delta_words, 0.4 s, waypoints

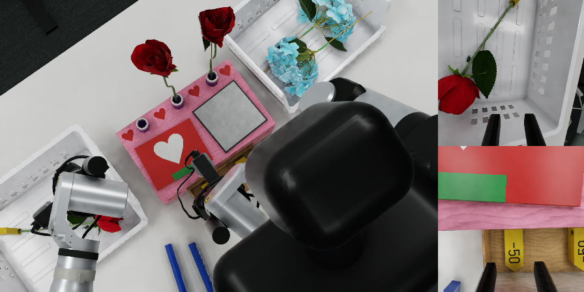R -9 1277 130, -18 95 25, 82 0 58, 42. L -311 1179 132, -33 93 14, -65 -33 69, 28. Camera 1354, 0 98 19, 100 0 0

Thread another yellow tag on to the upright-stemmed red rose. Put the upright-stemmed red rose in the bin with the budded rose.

R right 0 tipaway 0 open 1 L right 132 down 9 away 134 tipaway 22 ccw 16 tipright 29 open 1
